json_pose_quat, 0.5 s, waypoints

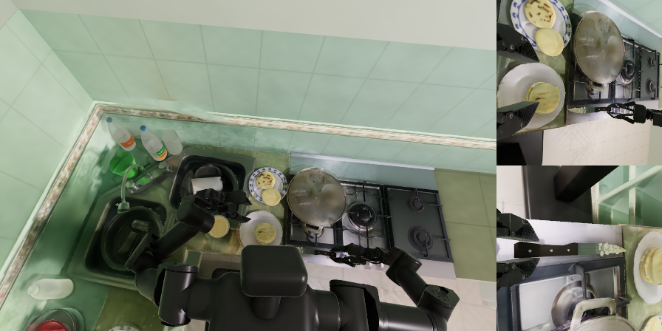R 217 -375 25, 3 57 -82, 100 -5 0, 25. L 333 65 244, 3 -64 -77, -100 -4 -1, 60. Camera 49 57 1353, 42 3 -91, 10 -99 2
{"right": {"position": [0.217, -0.375, 0.025], "rotation": [0.209, -0.692, -0.656, -0.217], "gripper": 0.025}, "left": {"position": [0.333, 0.065, 0.244], "rotation": [0.235, 0.676, -0.653, 0.249], "gripper": 0.060}}

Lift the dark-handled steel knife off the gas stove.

{"right": {"position": [0.219, -0.371, 0.075], "gripper": 0.000}, "left": {"position": [0.332, 0.064, 0.243], "rotation": [0.237, 0.676, -0.652, 0.248]}}
